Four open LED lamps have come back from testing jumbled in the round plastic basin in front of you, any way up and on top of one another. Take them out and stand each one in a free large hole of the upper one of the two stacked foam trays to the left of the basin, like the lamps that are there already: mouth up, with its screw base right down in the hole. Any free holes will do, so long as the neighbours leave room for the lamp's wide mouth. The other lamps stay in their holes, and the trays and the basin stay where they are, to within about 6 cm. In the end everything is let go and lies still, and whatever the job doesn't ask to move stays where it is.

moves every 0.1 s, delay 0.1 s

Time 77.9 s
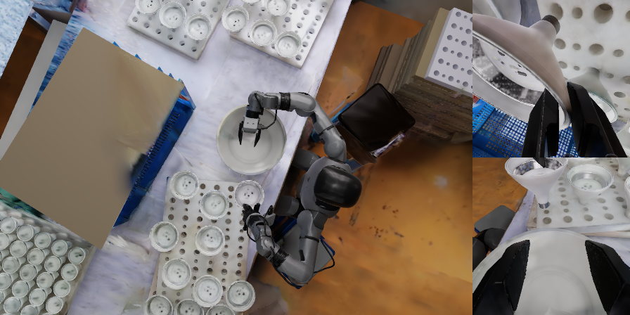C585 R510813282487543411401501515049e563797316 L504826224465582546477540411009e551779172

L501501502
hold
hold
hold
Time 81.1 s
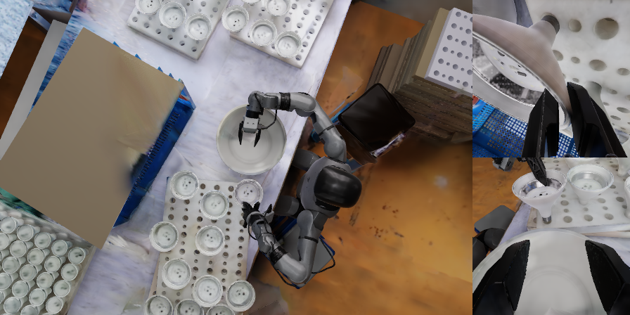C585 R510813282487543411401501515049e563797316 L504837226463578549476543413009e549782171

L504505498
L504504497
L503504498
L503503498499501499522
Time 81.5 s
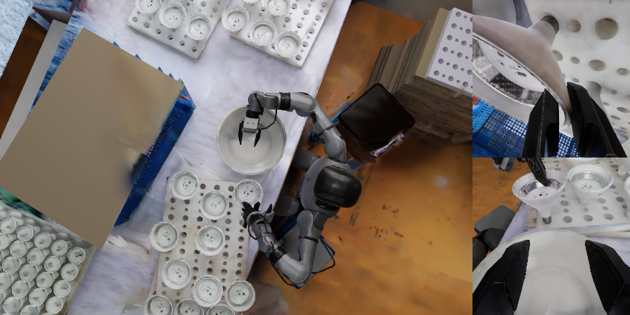C585 R510813282487543411401501515049e563797316 L504837225462579549476543413009e549782171

L503503498499501499522
L499498502502500501516
L494493504503499503500
L495495503502499503500
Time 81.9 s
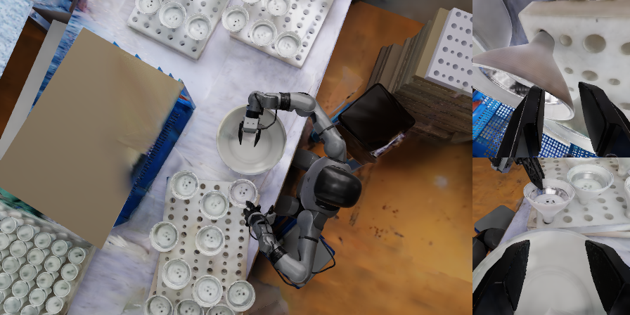C585 R510813282487543411401501515049e563797316 L506839224465581547476541412029e549782171

L497496502
L498497501
L504482495
L508467489
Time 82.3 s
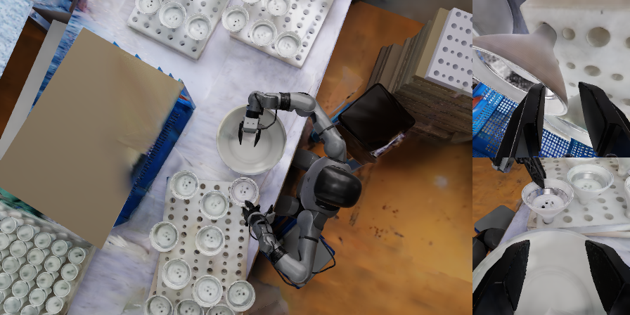C585 R510813282487543411401501515049e563797316 L505837224463580548475541412029e552780171

L513458486
L516458488501501497500
L511475492502500496500
L511498493500500493500
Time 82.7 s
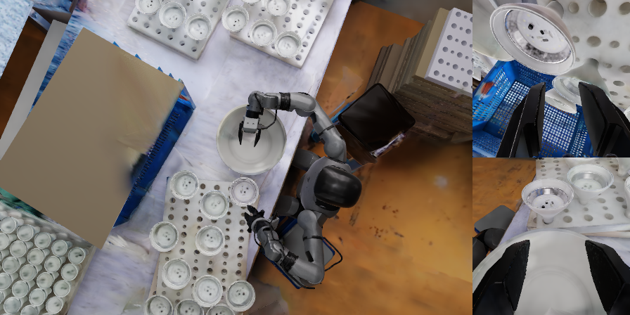C585 R510813282487543411401501515049e563797316 L508820221460577549472541413029e560777171

L506510494499498493500
L502504497500499497500
L500502498
L500502498
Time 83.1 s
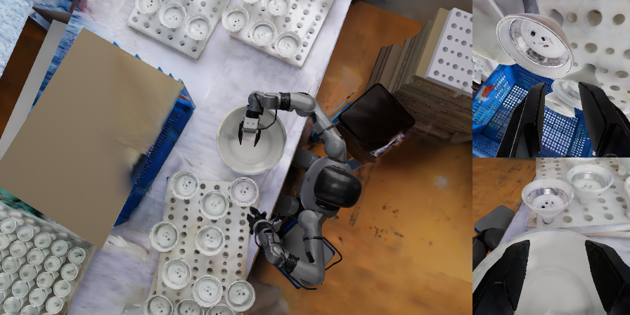C585 R510813282487543411401501515049e563797316 L509822219464580548474541412029e561778171

L499501499
hold
hold
hold
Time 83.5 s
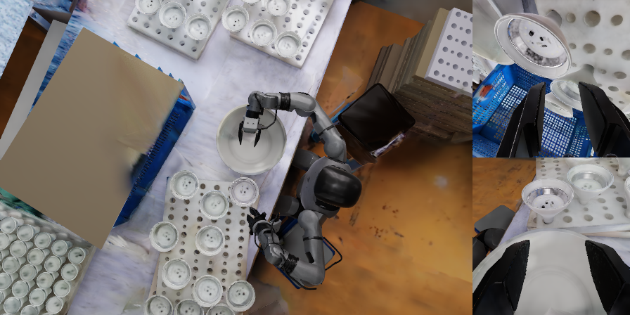C585 R510813282487543411401501515049e563797316 L509822219464580548475541412029e561778170

hold
hold
hold
hold
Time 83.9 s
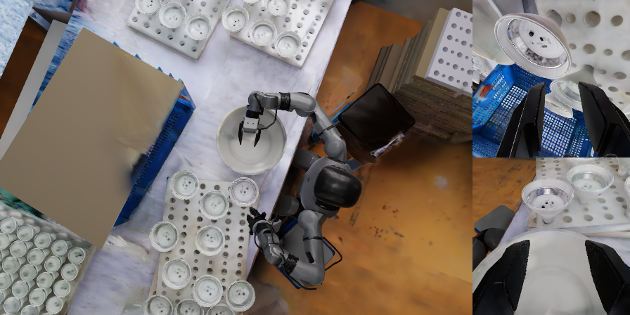C585 R510813282487543411401501515049e563797316 L509822219464580548475541412029e561778170

hold
hold
hold
hold
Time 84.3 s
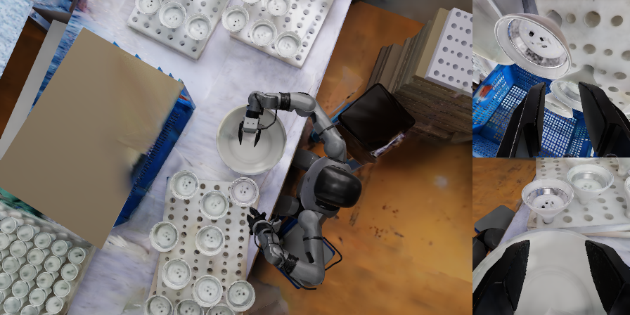C585 R510813282487543411401501515049e563797316 L509822219464580548475541412029e561778170

hold
hold
hold
hold
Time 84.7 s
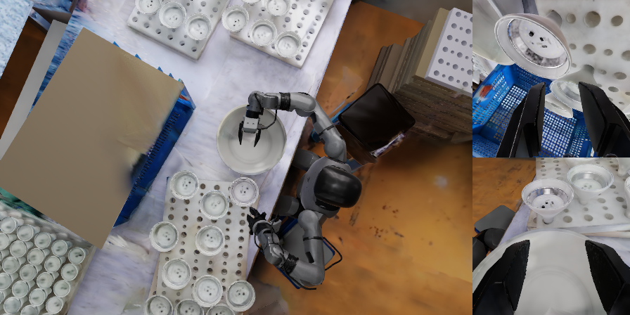C585 R510813282487543411401501515049e563797316 L509822219464580548475541412029e561778170

done
